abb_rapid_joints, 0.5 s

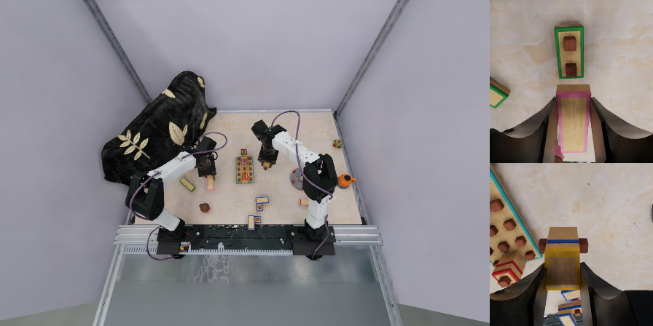R joints 33 109 92 -64 11 48, 320 -108 120, 22 -7 -97, -28 -96 0, 31. L joints -25 91 61 -44 -8 -32, 279 180 75, 29 0 -96, 14 -99 4, 31. Camera -150 -21 979, 48 2 -88, 1 -100 -2
T_ROB_R: MoveAbsJ [32.6,109.0,92.4,-63.7,10.8,48.0], vmax, fine, tool0;
T_ROB_R: g_MoveTo 30.7;
T_ROB_L: MoveAbsJ [-25.2,91.4,60.9,-43.8,-8.2,-32.5], vmax, fine, tool0;
T_ROB_L: g_MoveTo 30.9;

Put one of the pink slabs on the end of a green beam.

T_ROB_R: MoveAbsJ [48.9,114.1,104.5,-68.9,10.2,47.2], vmax, fine, tool0;
T_ROB_R: g_MoveTo 0.0;
T_ROB_L: MoveAbsJ [-24.1,93.7,59.4,-39.5,-8.8,-33.5], vmax, fine, tool0;
T_ROB_L: g_MoveTo 0.0;
